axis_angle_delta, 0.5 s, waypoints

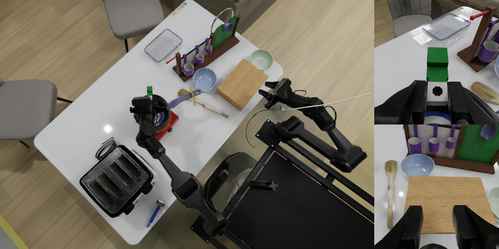R 207 -301 244, 84 -7 -54, -3 -100 8, 29. L 575 57 216, 59 -65 -49, -74 -67 0, 20. Camera 216 227 1154, 16 -19 -97, -77 -64 0

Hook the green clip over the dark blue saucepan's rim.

right position: 0.0 0.0 0.0; gripper: 2.9
left position: -0.1 0.0 -0.5; rotation: 0.17 0.90 -0.41 0.5; gripper: 0.0
